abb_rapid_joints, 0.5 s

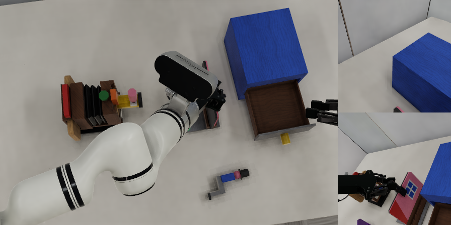R joints 10 80 -96 -44 125 83 -66, 332 -277 170, 36 80 -48, 51 -60 -62, 30. L joints -56 -110 140 82 -21 -47 -48, 419 -96 143, 51 -49 -70, -69 -73 1, 16. Camera 168 24 921, 26 -4 -97, -14 -99 0
T_ROB_R: MoveAbsJ [10.3,80.0,-96.1,-44.1,124.9,83.3,-66.2], vmax, fine, tool0;
T_ROB_R: g_MoveTo 29.7;
T_ROB_L: MoveAbsJ [-56.1,-109.9,139.9,82.0,-21.4,-47.4,-47.9], vmax, fine, tool0;
T_ROB_L: g_MoveTo 15.6;

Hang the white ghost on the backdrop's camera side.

T_ROB_R: g_MoveTo 30.5;
T_ROB_L: MoveAbsJ [-56.1,-109.9,139.9,81.9,-21.4,-47.1,-47.8], vmax, fine, tool0;
T_ROB_L: g_MoveTo 29.2;
